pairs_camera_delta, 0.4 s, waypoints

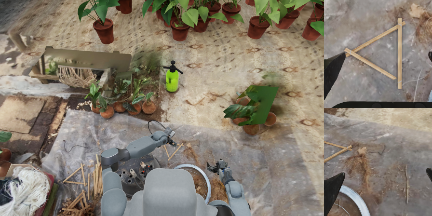R 373 380 1411, -17 -33 93, 98 -19 11, 101. L 73 262 1564, 30 21 93, 77 52 -36, 101. Camera 1621, -1 -57 -82

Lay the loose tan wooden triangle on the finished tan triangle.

L: position x=+42 y=+29 z=-1 rotation rx=-2.3 ry=-0.4 rz=+2.2
